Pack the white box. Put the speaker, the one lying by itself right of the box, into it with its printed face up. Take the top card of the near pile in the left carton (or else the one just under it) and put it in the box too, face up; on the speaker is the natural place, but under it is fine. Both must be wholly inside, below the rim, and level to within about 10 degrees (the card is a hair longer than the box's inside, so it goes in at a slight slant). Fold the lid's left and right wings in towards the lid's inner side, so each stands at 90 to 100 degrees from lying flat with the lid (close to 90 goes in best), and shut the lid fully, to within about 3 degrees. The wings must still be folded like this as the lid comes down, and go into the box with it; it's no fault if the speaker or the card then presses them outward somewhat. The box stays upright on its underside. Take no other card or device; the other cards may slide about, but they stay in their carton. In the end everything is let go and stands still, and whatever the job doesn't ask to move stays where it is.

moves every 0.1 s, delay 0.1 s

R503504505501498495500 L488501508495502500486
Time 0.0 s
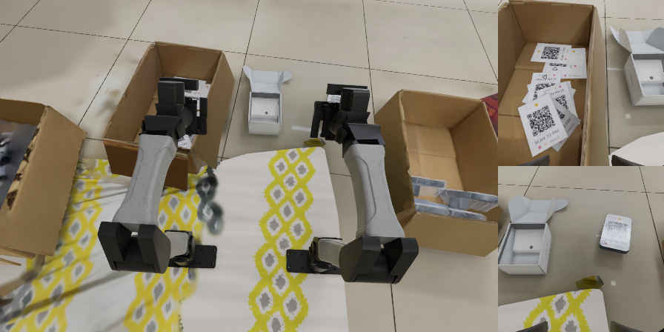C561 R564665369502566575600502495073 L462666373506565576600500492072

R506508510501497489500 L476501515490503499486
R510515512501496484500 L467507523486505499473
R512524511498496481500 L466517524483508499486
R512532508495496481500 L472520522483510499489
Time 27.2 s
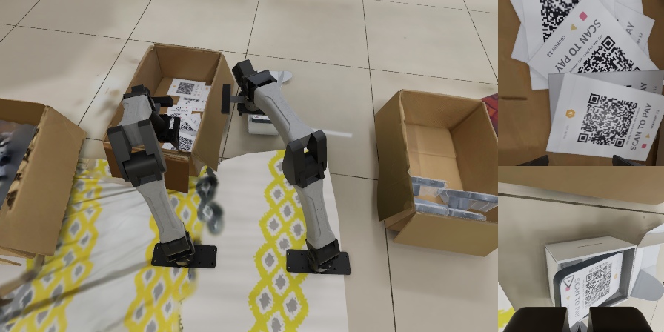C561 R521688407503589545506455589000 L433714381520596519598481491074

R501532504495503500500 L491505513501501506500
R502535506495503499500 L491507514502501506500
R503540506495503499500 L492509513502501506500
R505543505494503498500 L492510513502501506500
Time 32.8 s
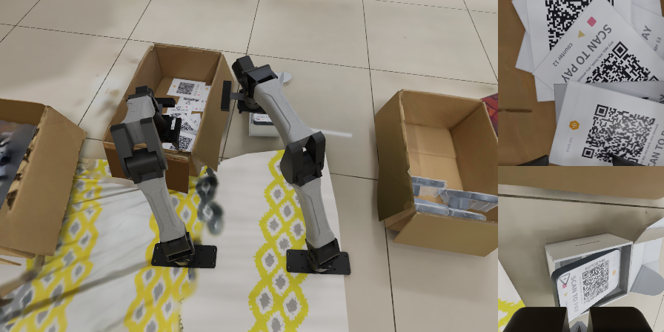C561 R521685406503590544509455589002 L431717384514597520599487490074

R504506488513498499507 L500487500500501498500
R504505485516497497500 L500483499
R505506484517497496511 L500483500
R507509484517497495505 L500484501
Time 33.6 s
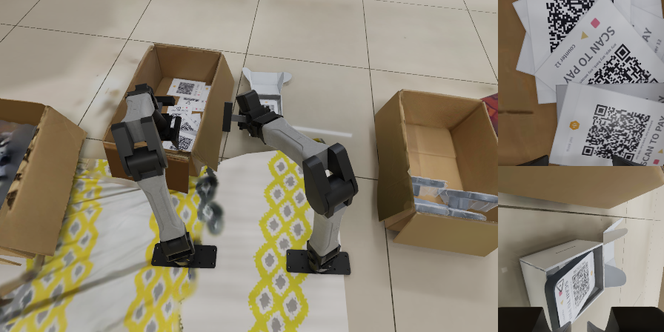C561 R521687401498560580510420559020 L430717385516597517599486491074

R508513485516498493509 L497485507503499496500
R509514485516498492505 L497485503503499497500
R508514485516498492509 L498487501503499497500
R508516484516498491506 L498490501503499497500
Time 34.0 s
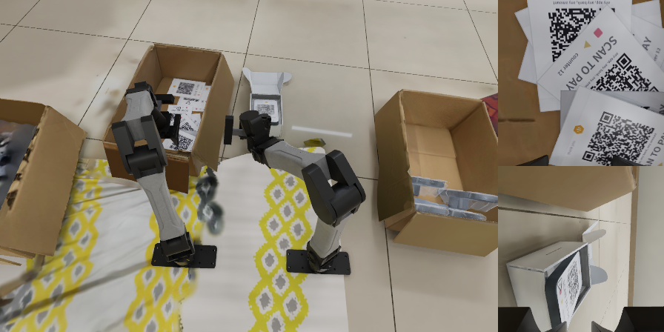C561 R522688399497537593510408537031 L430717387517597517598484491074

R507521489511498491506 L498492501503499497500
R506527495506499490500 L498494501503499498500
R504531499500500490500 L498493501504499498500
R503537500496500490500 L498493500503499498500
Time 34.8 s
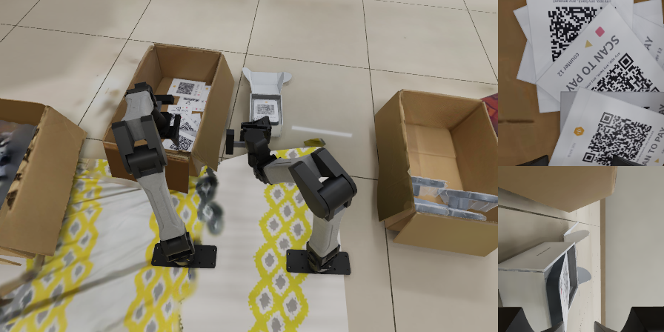C561 R522690398497521598507402521035 L430717387518597516598484491074

R501529500495499494500 L498499500503500498500
R502526500495499494500 L498501500503500498500
R502523500495499495500 L498501499503500498500
R502522499495499495500 L498501499503500498500
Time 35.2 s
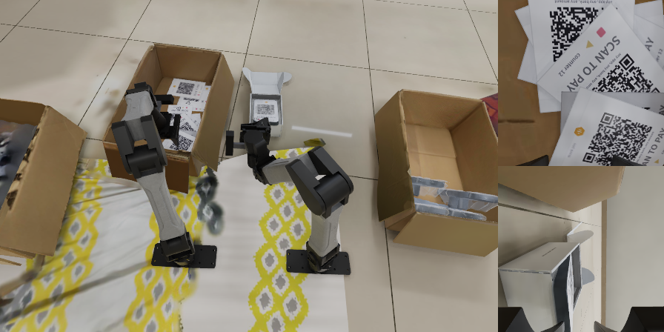C561 R522692398497521598506403521035 L430717387518597517598483492074

R502522499495499495500 L499501499503501498500
R502522499495499495500 L499501499503501498500
R502519500496499495500 L498501499503501498500
R502513499497499497500 L499501499503501498500
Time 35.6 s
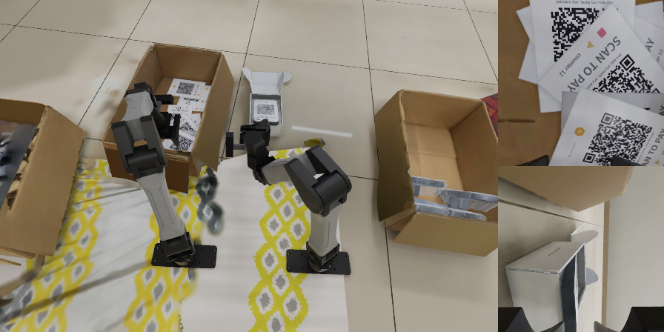C561 R522696398497524597504403524035 L430717387518597517598484492074

R502507499 L499501499502501498500
R501502500 L499501499502501498500
L498501499502501498500
L498501499503501498500
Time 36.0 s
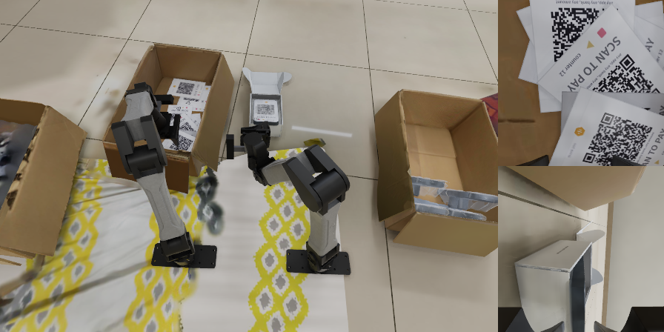C561 R523697398497525597502403525035 L430717387517597517598484492074

L499501499503501498500
L499501499502501498500
L499501499502501498500
L498501499502501498500
R500501504 L497499500502504498500
R499502509 L495497501502507498500
R499503513 L496497503503511498500
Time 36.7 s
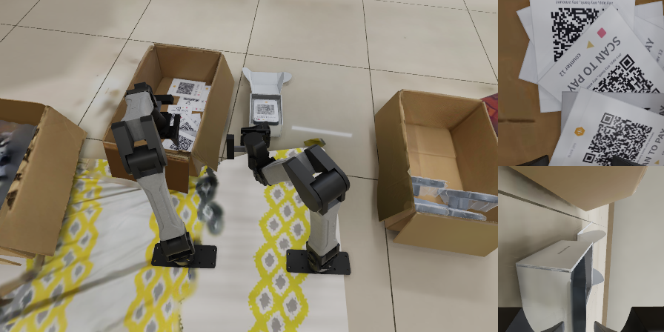C561 R523700399498527596501404527035 L430717387518597517598483490074

R496499517 L498498505503514498500
R495492515503500501500 L500498506503512498500
R494489511503499502500 L502498507504510498500
R495489508503499502500 L504499507504507499500
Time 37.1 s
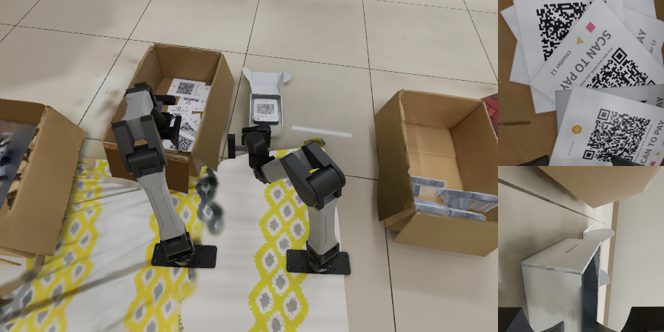C561 R524702401498528596501404528035 L430717386520597514597482484074

R495489507503500502500 L505499507504506499500
R495489507503500502465 L505499507504506499500
R495489507503500502465 L505499507504506498500
R496491505503500501479 L505499507504505498500
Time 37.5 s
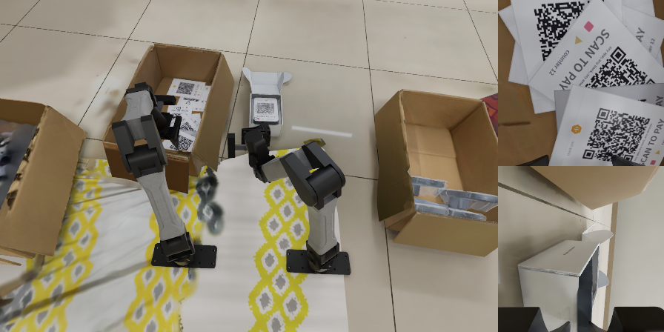C561 R523700402497526596502404527000 L430717386520597514597483484074

R498495502 L505499507504505498500
R499498501 L505499507504505498500
L505499507504505498500
L505496507504505495500
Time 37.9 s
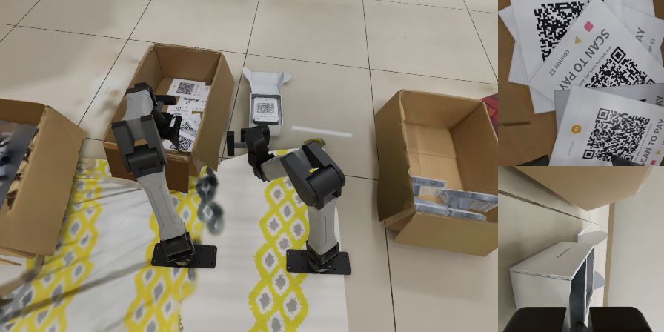C561 R522699403497526597502403526000 L430717386520597514597483484074

L505493507503505493500
L506491508503505489500
L506489508504504487500
R500497499 L507487509505503484500
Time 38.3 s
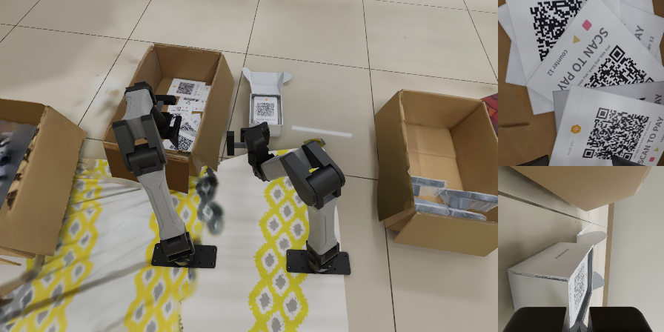C561 R522699403497525597502403525000 L430717386523597510596479482074

R500494499502500500500 L508486510506503482500
R500490500503500500500 L509485510507502481500
R500487501504500500500 L509484510507502481500
R501487501 L509484510507501483500
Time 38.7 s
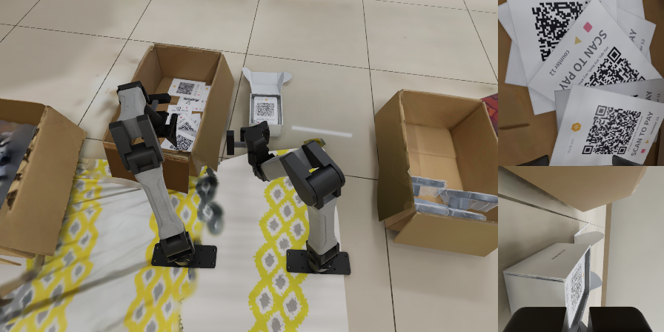C561 R522698403497523597502403523000 L430716386536593509592465484074

R501486501 L510484510508501484500
R501485502 L511484509508501485500
R501485501 L512483508507501484500
R501486500 L511482507506500483500
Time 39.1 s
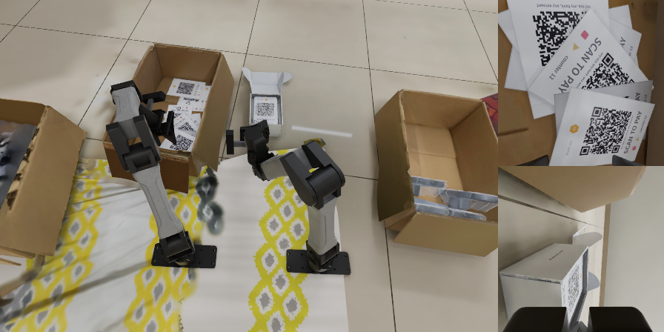C561 R522697404497523597501403523000 L430714388546588512588456484074

R502486500 L509484506506500487500
R502487500 L510485505506500489500
R502487499 L509486504505499490500
R502487499 L509487503504498491500
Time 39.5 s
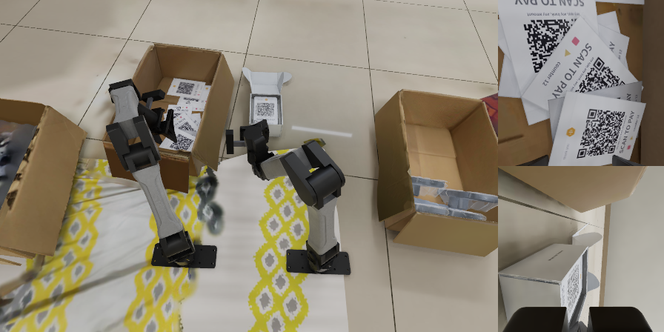C561 R522697404497523597501403523000 L431714388550586512586453480074

R502487499 L508487503504498491500
R502488500 L508487503504498491500
R502493500 L508487503504498491500
R502498500 L508489502503498493500
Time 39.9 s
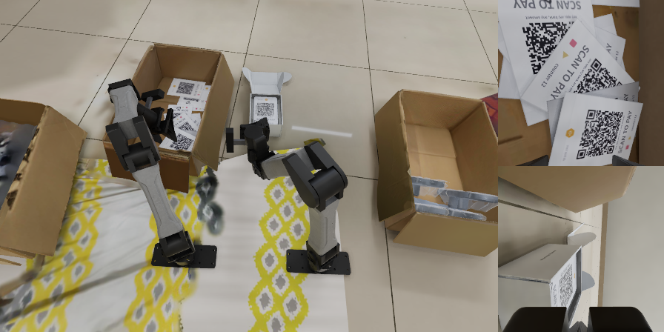C561 R522693404496521598502402521000 L432712389554583514584449480074

L504493501502499497500
L498496499
L496498497
L495499497
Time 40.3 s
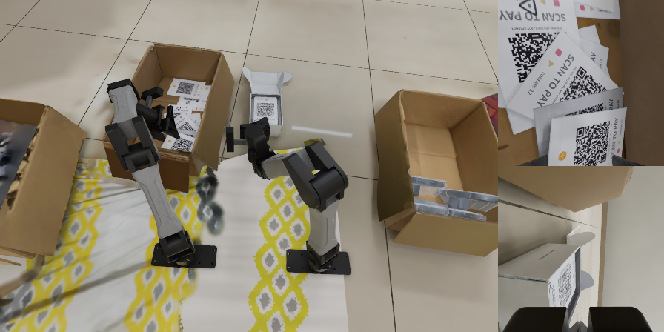C561 R522693404497522598502402522000 L434711390558580516581445479074

L495499497499499503500
L495499497
L496499497
L496499497
L497498497
L497498498
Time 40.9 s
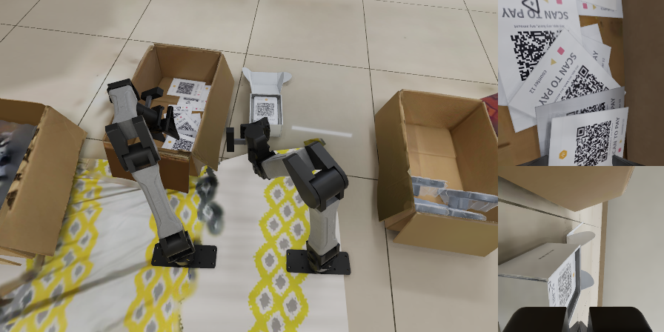C561 R522693404497522598502402522000 L434711389557581515582446481074

L498498500
L500498501
L500498501
L500498501
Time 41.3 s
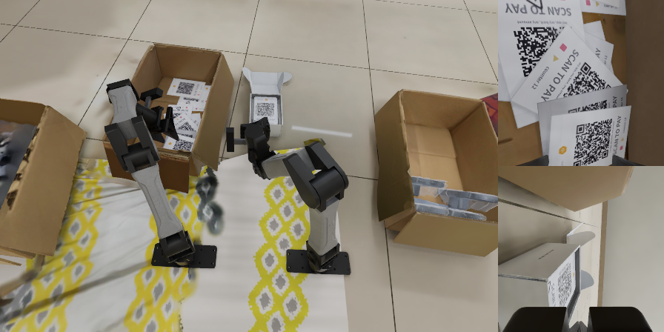C561 R522693404497521598502402522000 L433711389556581515582447481074

L501498501
L501498501
L501498501
L502498501
L502498501
L502498501
R500487494500498500514 L499498501500500503500
R501473488501496500505 L496497500499498508500
R500472488502496501500 L496498500499498508500
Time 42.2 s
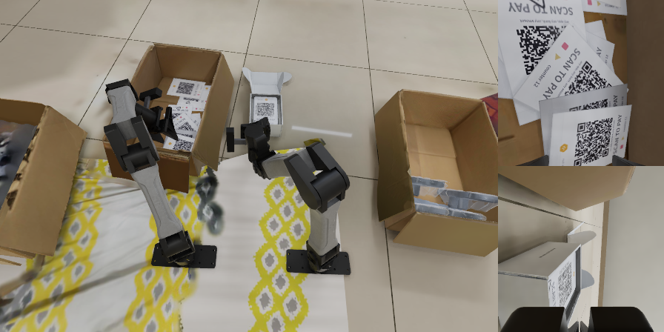C561 R523690403497522598501402522008 L432711388554582516584448482074

R498478493502489502500 L495498499498497511500
R497491498500481500507 L493500498498496514500
R497497501499475499509 L494504491496496516500
R494494502499472500508 L498505486495497516500
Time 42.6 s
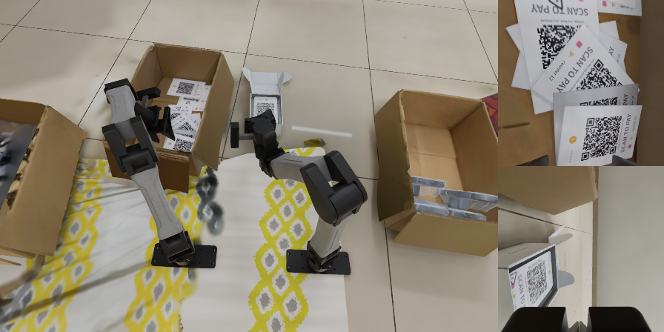C561 R526679402487516598502401517005 L429710387543588518590459487074

R487491501500469500505 L501507482494498516500
R483490500501467501500 L501508482495498516500
R483492499501466501506 L500509483495498515500
R483494497500466500505 L500508483495497515500
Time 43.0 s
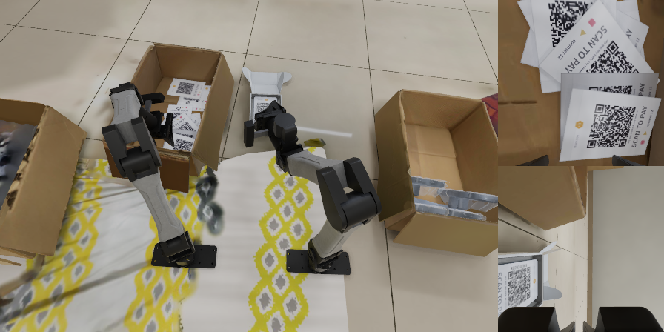C561 R528672405463512592501401514010 L428712381528594516596473490074

R482492496501466500507 L500506490496498511500
R480485497502465502505 L502503495497500507500
R480477498504465503506 L502505501499501504500
R481473499505465503500 L503509503
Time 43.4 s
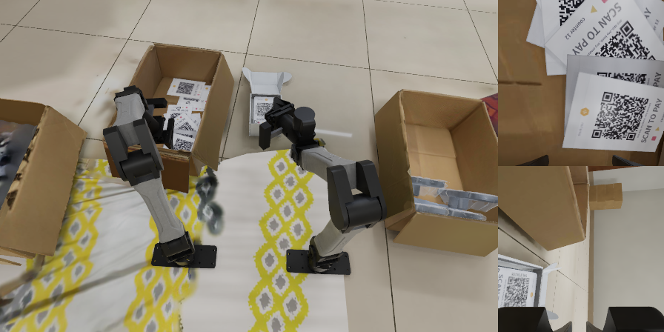C561 R529668407439511579498401513017 L427713378520597514598481493074

R482478498504466503506 L504511503
R482485498503466502500 L505511502
R484494499500466502507 L506512502
R486498498499466501505 L506513502
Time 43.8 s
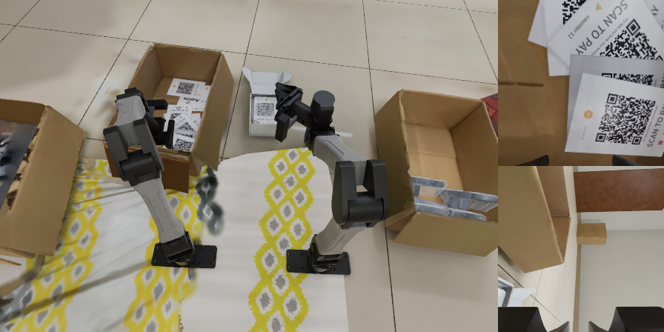C561 R528656409418504556499400505025 L427715378519597515598482493074

R488497498500466502506 L505511503
R488494497501467502500 L506508502
R489496496500469502506 L509506502499501500500
R491499496499471502500 L512506502499500500500
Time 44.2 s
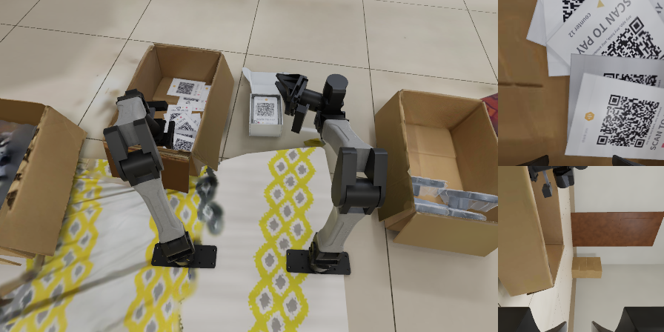C561 R527650410406501535499400501030 L427716378519597515598482493074

R493506496498479501500 L515505501
R494514496495486501500 L516502501
R494517497494491500500 L516501501
R495518501494494500500 L516501502
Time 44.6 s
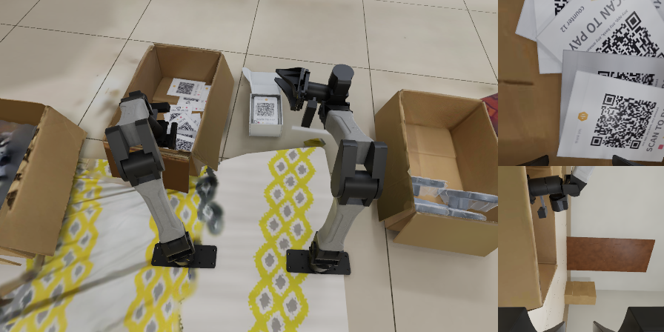C561 R526647409402500521500400498032 L430717376519597514598481494074

R496517503495496500500 L515501502
R497514504498496500500 L515501501
R497513504498497500500 L512501502
R498508502 L508501503
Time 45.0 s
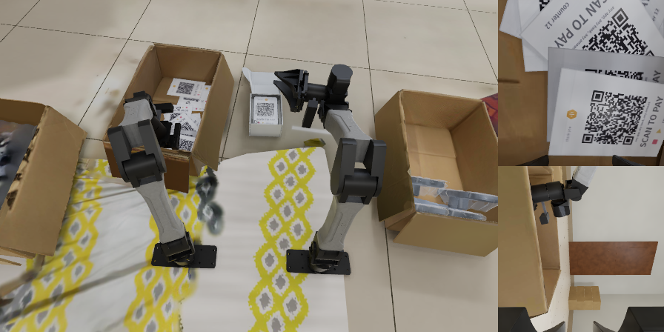C561 R525651409402500518500400502032 L433717376519597514598481495074

R499502501 L506502503
R499498500 L505502503
L505499503500501498500
L505496504500500495500
